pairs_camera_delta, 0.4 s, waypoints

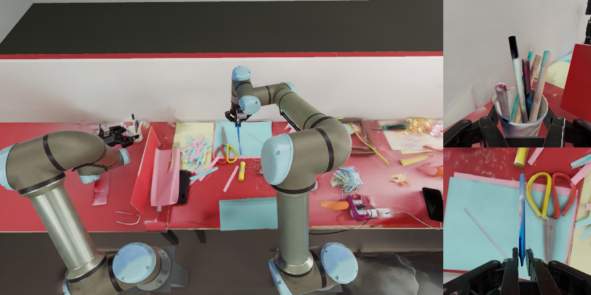R 81 -120 1186, 0 56 83, -99 9 -6, 14. L -453 -78 1212, 68 -32 67, 68 62 -39, 67. Camera 1041, -1 -53 -85

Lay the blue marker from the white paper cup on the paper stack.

R: position x=+7 y=+9 z=+21 rotation rx=-0.7 ry=+0.7 rz=+0.7 grip=-14 | L: position x=+0 y=+0 z=+0 grip=-40
